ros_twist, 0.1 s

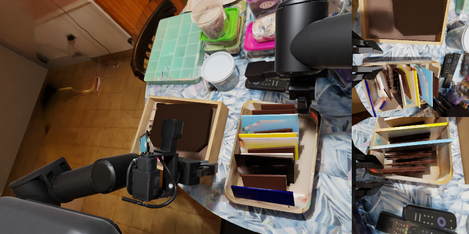R 424 -139 77, -23 1 -97, 97 -8 -23, 32. L 227 91 142, 27 -27 -92, -14 -96 24, 28. Camera 156 -173 743, 29 53 -79, 16 -85 -51

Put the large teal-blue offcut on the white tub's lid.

right_twist: {linear: {x: 0.012, y: -0.004, z: 0.041}, angular: {x: 0.00, y: 0.00, z: 0.00}}
right_gripper: {position: 0.033}
left_twist: {linear: {x: 0.024, y: 0.162, z: -0.008}, angular: {x: 0.16, y: -0.06, z: -0.10}}
left_gripper: {position: 0.029}
